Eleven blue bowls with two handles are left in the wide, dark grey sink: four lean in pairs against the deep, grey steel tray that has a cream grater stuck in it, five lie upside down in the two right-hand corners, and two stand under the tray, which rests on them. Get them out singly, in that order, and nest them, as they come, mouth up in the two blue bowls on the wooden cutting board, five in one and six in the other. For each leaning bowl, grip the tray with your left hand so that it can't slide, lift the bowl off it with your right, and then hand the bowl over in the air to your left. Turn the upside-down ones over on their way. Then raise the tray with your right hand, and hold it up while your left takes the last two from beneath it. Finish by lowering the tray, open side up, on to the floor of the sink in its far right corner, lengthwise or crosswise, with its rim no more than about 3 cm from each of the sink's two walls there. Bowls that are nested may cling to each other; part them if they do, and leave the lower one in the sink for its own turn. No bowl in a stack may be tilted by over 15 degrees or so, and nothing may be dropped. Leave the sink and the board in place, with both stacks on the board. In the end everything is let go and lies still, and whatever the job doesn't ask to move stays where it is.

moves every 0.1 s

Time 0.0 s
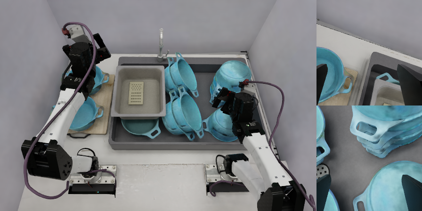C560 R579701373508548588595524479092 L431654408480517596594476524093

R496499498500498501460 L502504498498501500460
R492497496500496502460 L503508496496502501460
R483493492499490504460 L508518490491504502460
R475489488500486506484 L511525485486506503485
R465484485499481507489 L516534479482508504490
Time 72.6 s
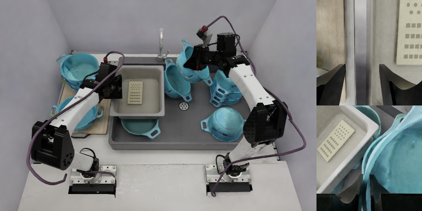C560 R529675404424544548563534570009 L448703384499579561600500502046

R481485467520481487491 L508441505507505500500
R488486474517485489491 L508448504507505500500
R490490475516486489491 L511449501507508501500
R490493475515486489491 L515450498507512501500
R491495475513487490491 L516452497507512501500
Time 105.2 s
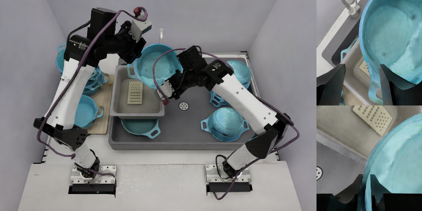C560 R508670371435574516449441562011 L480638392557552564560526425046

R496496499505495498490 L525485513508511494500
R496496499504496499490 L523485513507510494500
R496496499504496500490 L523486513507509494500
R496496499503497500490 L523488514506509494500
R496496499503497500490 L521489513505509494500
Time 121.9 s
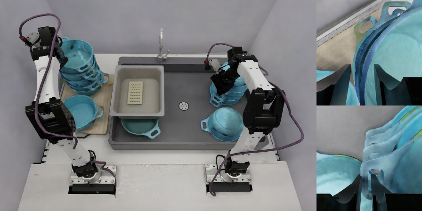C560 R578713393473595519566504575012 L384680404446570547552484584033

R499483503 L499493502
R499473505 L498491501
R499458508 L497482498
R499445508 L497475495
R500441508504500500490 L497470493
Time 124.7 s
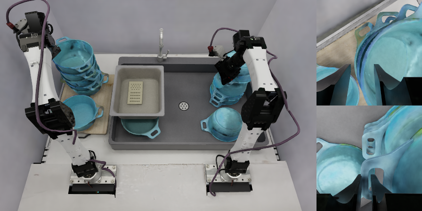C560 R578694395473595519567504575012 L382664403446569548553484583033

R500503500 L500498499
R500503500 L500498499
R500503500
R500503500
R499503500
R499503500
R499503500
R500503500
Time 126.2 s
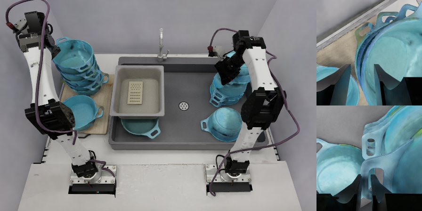C560 R578695395473595518567504574012 L382664403446569548553484583033

R496496499501501502490 L505499500501500499514
R492493498502502504490 L510497499503501497514
R482484497505504509490 L524494497506502494511
R473475496508505514490 L537489496509504490500
R464466493510506518490 L548486496512506487500
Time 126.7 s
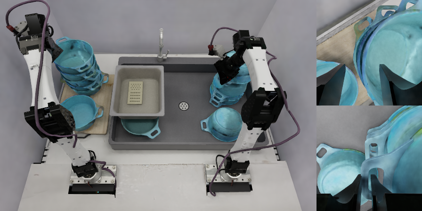C560 R576693396469593521569507572012 L386663400449570550553479582047

R459457491512507520490 L555484498514507485500
R460459491512506519490 L550490500512507486500
R459460492512505521490 L550493502512507485500
R458462492511505522490 L551495503513507483500
R463468494509504520490 L545497504511506485500
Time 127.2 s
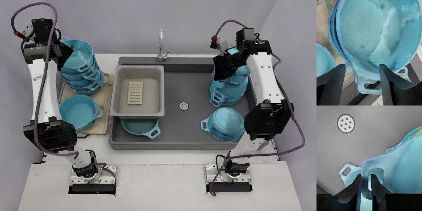C560 R565682393454582534573514567012 L403660397463568563554460575047

R461465494510503522490 L548495504512507484500
R459461494511503523490 L550492505514507483500
R465466494510502521490 L544495505511506485500
R463461493511501522490 L548496504512507484500
R461458493512500524490 L549494505513508483500
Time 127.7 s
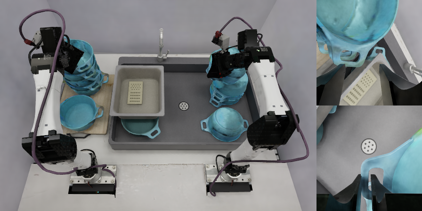C560 R555673390440568543573524563012 L417659396477564573551444565047

R466464494510499521490 L543498505510507485500
R464461492511498523490 L546496504511508484500
R463457492512498525490 L548494506512508482500
R468464493510497522490 L542497505510507485500
R467459491511496523490 L546496504510508483500
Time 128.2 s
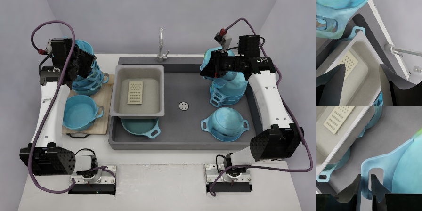C560 R545665387428551548568537563012 L431660395493559581545429555047

R466455492512496524490 L548494504512509482500
R470462492511496521490 L542497504510508484500
R469459489511495522490 L546497502510509483500
R469456489512494523490 L549493503510510482500
R474462490511494519490 L543495503509509484500
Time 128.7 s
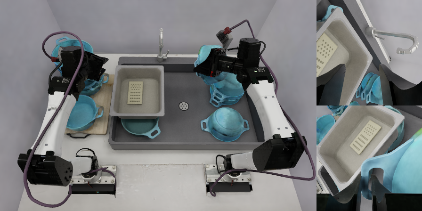C560 R537657385419531550559549564012 L445662394508550586536418544047

R473460488511494520490 L547495501508510483500
R473457487511493520490 L548495501509510481500
R477463487511494517490 L543494501508509484500
R476460485511493518490 L547495499507510482500
R476459484511493519490 L548493499508510481500
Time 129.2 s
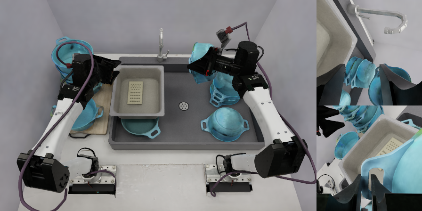C560 R529650383414514549547558567012 L458664393524541588524410536047

R479463485511494517490 L543493498507509483500
R477461482510493518490 L547495495506511483500
R477458481511493519490 L548492495506511482500
R480461482511494517490 L544492496506510483500
R478458480510493519490 L548495493504511483500
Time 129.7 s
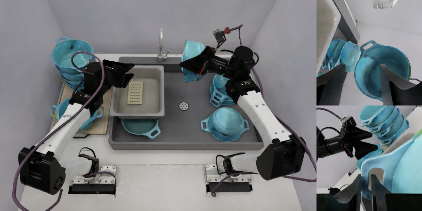C560 R521643379410497543531564570012 L473665390538531587512405529047

R476455480510493521490 L549495494504511482500
R480461482509495519490 L542496495503510485500
R479463484508495519490 L537500497501509487500
R482468489506496518490 L529499498501507490500
R482471491505497517490 L526498498501506491500
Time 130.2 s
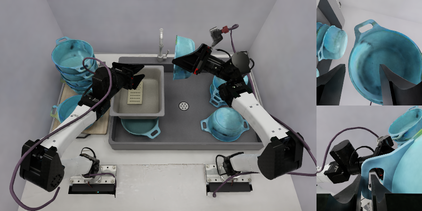C560 R513632374409478534512565575012 L484664389549522584500403525047

R486476492504497514490 L525501497500506493500
R489478492504498513490 L520502498500505495500
R492480493504499511490 L516503500499504496500
R492481494504500510490 L514504500499504497500
R493483494503500509490 L513506500499504498500
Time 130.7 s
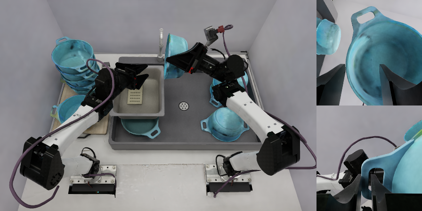C560 R508628371410469530502566575012 L487663388552518584496403524047

R494483495503500509490 L513507499498504498500
R496484496504500509490 L513507499498504499500
R496484496504500508490 L513507498498504499500
R496483495504501508490 L513507499498504499500
R497484495504501507490 L512507499498504499500
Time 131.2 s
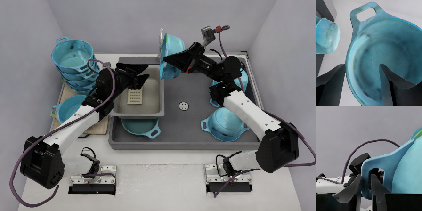C560 R506627371410466529498568574012 L487663388552518583495403524047

R499484495505501507490 L510506499498503499500
R500486496505502506490 L506503499
R501486497505502505490 L503499499
R501487497505502505490 L501498499
R501488497505502505490
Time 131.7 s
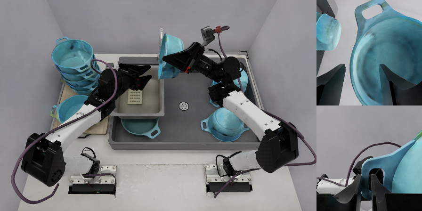C560 R505625370411464529497567574012 L490665388555519582495403525047

R501489497504501504490
R501492497503501503490
R501495499
R501498499
hold
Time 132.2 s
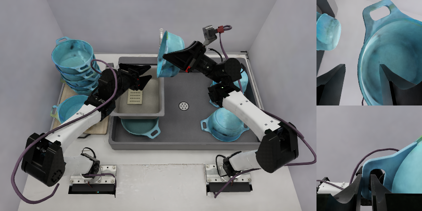C560 R505623370413460529496564577012 L490665388555519582495403525047

hold
hold
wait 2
L503501501500501501500
L507502502499501502500
L515503504498503504500
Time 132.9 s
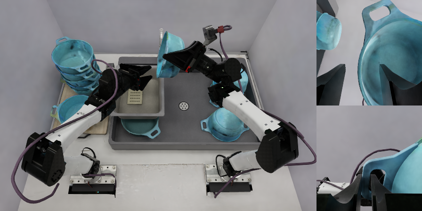C560 R505623370413460529496564577012 L491666388555520581496404526047

L522503506497504505500
L527499509498503506500
L528495511499503506500
L524495510501501505500
L518497511501499504500
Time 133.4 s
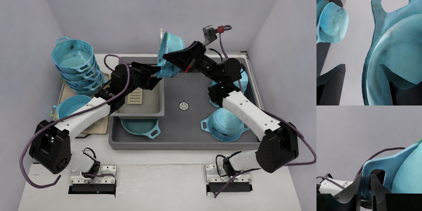C560 R505623370413460529496564577012 L502668389560525576501405531047

L510498510501497503500
L505495509502497503500
L501491509503497502500
L498490508503497501500
L498490507503497501500
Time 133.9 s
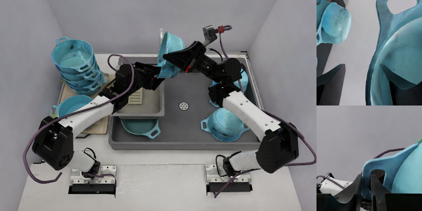C560 R505623370413460529496564576012 L505669390560527575502405532047

L498491507503497502500
L498491507503497502500
L499492506502498501500
L499496503
L499502501
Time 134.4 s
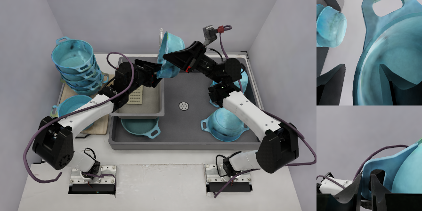C560 R505623370413460529496564576012 L505666392558525577502404529047

L499504500499500501460
L500503500499500501460
L500502500500500501465
L500502500499500500491
R499501499 L500502500499500500491
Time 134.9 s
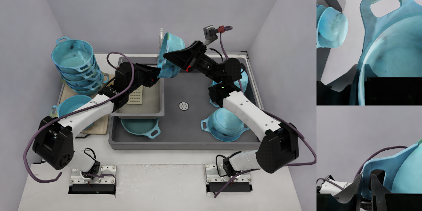C560 R506623371414460531496566575012 L505666392558525577503404529010

R498501498 L500502500499500500492
R498501497
R498501498 L500502500
R498501498
R498501498
R499501498502499499514
R499501498502499499511
R499501498502499499510
L500498500
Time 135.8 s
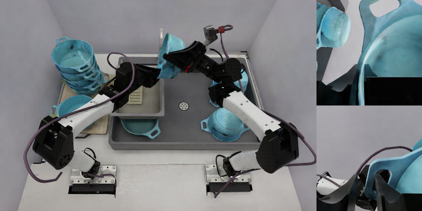C560 R505623370413460529497562578023 L505668391558527577504405530009

R499500500497499501500 L499497501
R499499500497499502500 L500497501
R499499500497499501500 L500497501
R500500500497499501500 L500497500
R502501499497499501500 L500497501
R504502499 L499497501
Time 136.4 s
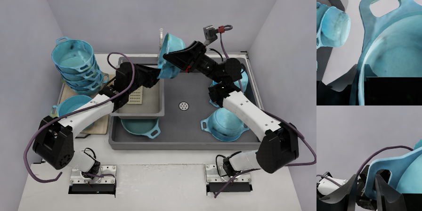C560 R505623370413460529496563577023 L505668391558527577504405530009

R513507496 L499497501
R521511493 L499497501
R532518491500503497500 L495496501501499501492
R537521487501504494500 L489491504502497501492
R538526488501507489500 L474484508503495504492
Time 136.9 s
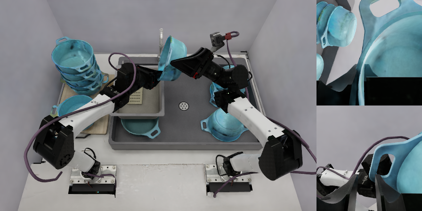C560 R512627367412461528497563577023 L505670390558530576508405532009

R535530493501510485500 L461476511504493507492
R524529504498510486500 L466472508505495506492
R518538515494511485500 L463461506508496508492
R515545522491511484500 L463457503510497509492
R517551525490513482500 L457458503509497512492
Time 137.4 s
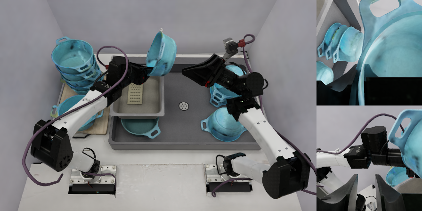C560 R522631360409470530510555583023 L491669396546539580516408536009

R516544523491512486500 L465464501508498509492
R516543521492512485500 L464468500507498511492
R517546521492511485500 L463471499506499512492
R520550523491512483500 L456471501506498514492
R518544521491511486500 L464469500507499511492
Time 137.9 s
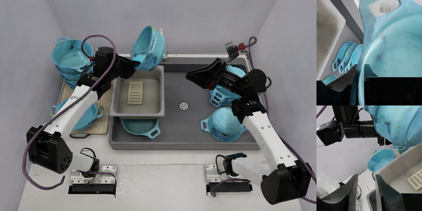C560 R526640363409484538524554581023 L476665399534545583527411537009

R518544520492511485500 L464468499507499511492
R519544520492510484500 L465469497506500512492
R522546521493511482500 L457469499505498514492
R520538518494510484500 L464471499506499512492
R520536517495509484500 L465475500505499513492
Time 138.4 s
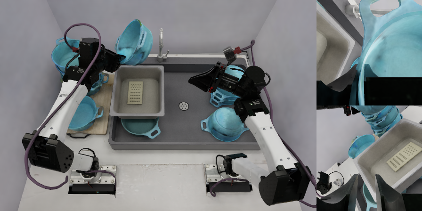C560 R531651367410499544538551577023 L461659401522548585538416538009

R522537518495508483500 L464480500503500514492
R525541520495509481500 L457480502502499515492
R522537519494508484500 L464482503502499512492
R522540518493508483500 L465485503501499513492
R524542518493508482500 L466488502500500514492
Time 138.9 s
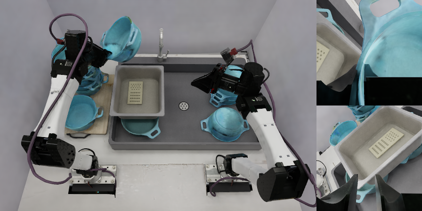C560 R535659370413513548548545575023 L447655403511552585549423541009

R527544520493508479500 L458487504499499516492
R524539517494508482500 L465486503501499513492
R525540516493507481500 L464487502500499514492
R527541514493507481500 L463488502499499514492
R530542517493507479500 L457487504499498516492
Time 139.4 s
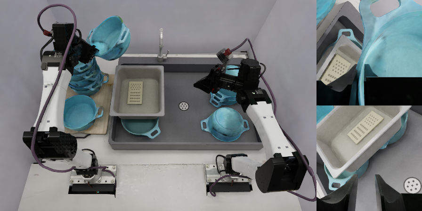C560 R540669376418529550558538573023 L432653405499556583558433546009

R527537514493506482500 L464487503500498513492
R528538512493505481500 L463489502499498514492
R529537511493505480500 L463489502498499514492
R532539512493505478500 L456488504498499516492
R528535509493505482500 L462489503499499513492
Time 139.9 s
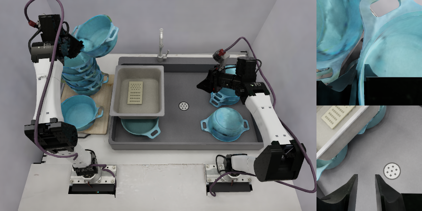C560 R545679381426544551565529570023 L417651408485559580565445553009

R530536508492504481500 L462491501498499514492
R531535507491503480500 L462491501498499515492
R533537509491502479500 L457489504497498516492
R530532506491502482500 L463490503498498513492
R532534503491502481500 L461492503497498514492
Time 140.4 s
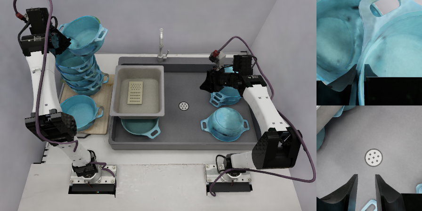C560 R551687385434558549569520569023 L402651410472560575570459558009

R533532503490501480500 L461494501497498515492
R536534505490500478500 L455493502496498516492
R531529502490501482500 L465492502498498513492
R537534500488500479500 L464496502498498513492
R542536499487498476500 L464501502497498513492
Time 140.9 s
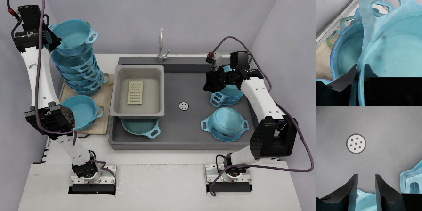C560 R556695389444569545571512569023 L390653411462561570572472563009

R548538502486496472500 L469503502498499512492
R551541500484495471500 L473505504500499510492
R543533493485496477500 L482500505502500508492
R540529490487497480500 L491497505504501505492
R536526489488497483500 L494491503505501504492
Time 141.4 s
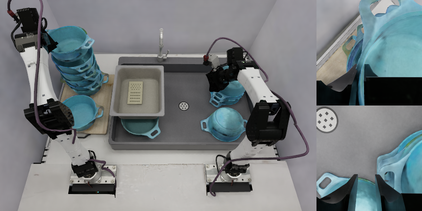C560 R567705394461585536569500573023 L382658411456562565573483566009

R533525490489497485500 L495490503506501503492
R529525492489498488500 L496489501505501503492
R526523490490499491500 L496488500505501503492
R523519490491500492500 L497486500505501503492
R521517490492500493500 L497486500505501502492
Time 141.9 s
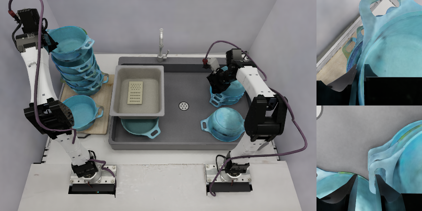C560 R572711395467589532567498575023 L382659412456561566574483565009

R519517490493500494500 L497487499505500502492
R518518491493500495500 L498488498504500501492
R518520491493501495500 L500490498503500501492
R518522489492501495500 L502491498
R517521487491501495500 L502494499
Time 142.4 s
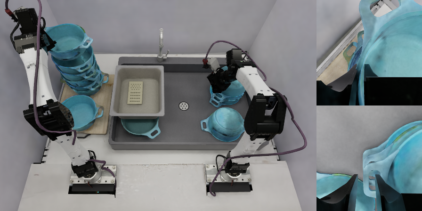C560 R573712397468588534566496575023 L380656412454558568574483565009

R516520485491501495500 L502498500
R516518485491501496500
R515517484491501496500 L502500501
R515517484491501496500
R515517483491501496500
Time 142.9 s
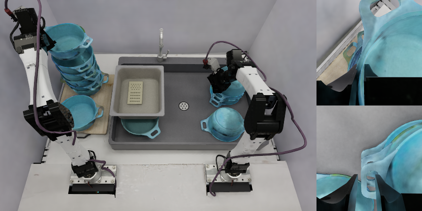C560 R574713397469589533566495575023 L380656411454557568574482565009

R513515484491501496500
R509511485492500497500
R504505490495500498500
R501501494
R500499497
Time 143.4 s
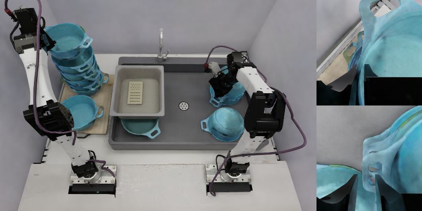C560 R577717393472592527567499574023 L380656411454557568574482565009

hold
R499498500
R499498501
R499498501
R499498501
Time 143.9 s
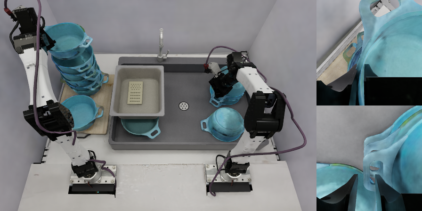C560 R577717393472592526567499574023 L380655412454557568574482565009

R499498501 L500503500
R499498501 L500503500
R499497502 L500503500
R499497502 L500503500
R499497502 L500503500
R499497502 L500503500
R499497502 L500502500
R500497502 L500502500
R500498502
R500498502
R499498502
R500497502 L501505501501500500492
R500497502 L501508501
R501497502 L502516501502500500492
R500497502 L503520500504500500492
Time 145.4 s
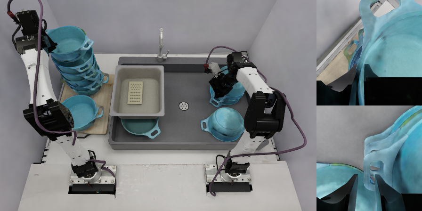C560 R577717393472592526567499574023 L381661411455560566574484565009

R500497502 L504516500506500501492
R500497502 L503508502509500502492
R500497502 L502499504510500502492
R500497502 L502497504509500502492
R500497502 L503497503507500501492
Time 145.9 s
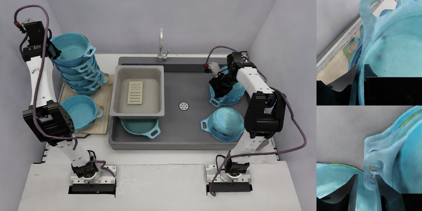C560 R577717393472592526567499574023 L381669411455559567574483565009

R501498502 L502499502506500501492
R501499502 L503500501505500501492
R500501502500499500500 L503502500505500501492
R500505500498499500500 L503503500504500500492
R499509500497499500500 L503505500
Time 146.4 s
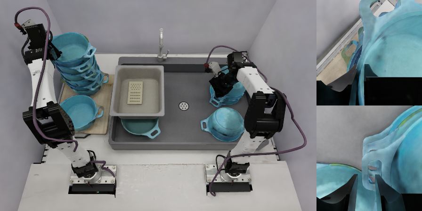C560 R577717393472592527567498574023 L381669412454556569574481564009

R499514499495499500500 L503505500
R499519497494499501500 L503505499
R499521496493499501500 L503505499
R499523495492499501500 L503505499
R499520496493499500500 L503505499
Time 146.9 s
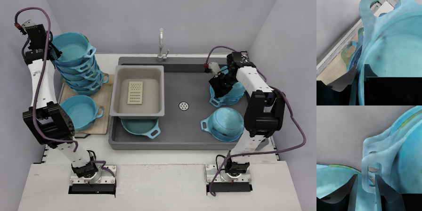C560 R577718393472593525567500574023 L381669412454555570574481564009

R500518496494499500500 L503505499
R500515496495499500500 L503505499500499499525
R500514497495499500500 L502504499499499499525
R500514497495499500500 L502505498499500499523
R500514497495499500500 L501506496
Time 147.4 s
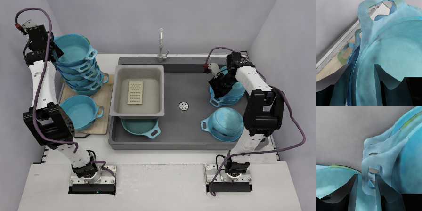C560 R577720393472593524567501574023 L382669412454553571574479564033

R500512496496499500500 L500506496
R500507497 L499503497
R500502498 L500502498
R499501498 L500502498
R499501498 L500502498
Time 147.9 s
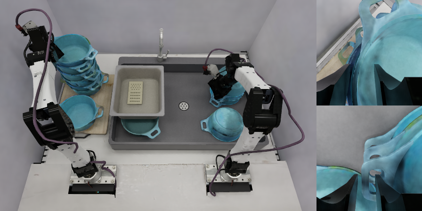C560 R577722393472594521566503575023 L382670412454554571574479564033

R500501498499500500477 L499498497
R500501498499500500477 L499495497
R499501498499500500486 L497483496
R499501497499500500489 L496470496
R499501497499500500489 L494457496
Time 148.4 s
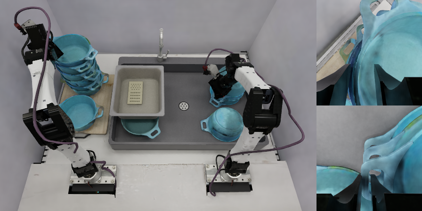C560 R577722393472594522566503575011 L382665411454554571574479564033

R500501498499501500489 L491455497
R500498498 L490474496
R500495499 L490492497494500499500
R500485501 L493509499492500499500
R500474503 L494513501493500499500
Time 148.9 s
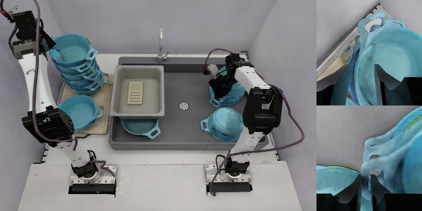C560 R577721392472594520566504575011 L381652409454552572574478564033

R500465506 L494511502495500500500
R500463508 L494506503497500500500
R500466509 L494505504
R501471508 L494504504
R501479507 L494503504
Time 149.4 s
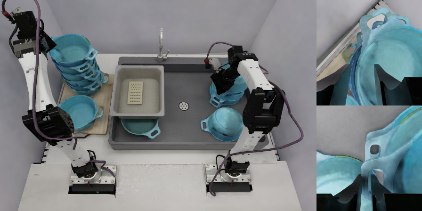C560 R577711393471594518566506575011 L381654409454555570574479564033

R501482507 L495502502
R501483508503501500490 L497499501
R501482510504501500490 L500498500
R501481512505501500490 L501498500
R501481512505500499490
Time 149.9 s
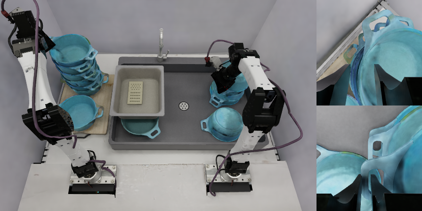C560 R577708392471594516566507575011 L379655410454555570574480564033

R501481511505500499490
R501485511505500499490
R502488510505501499490
R502490510505501499490
R502490511506501499490
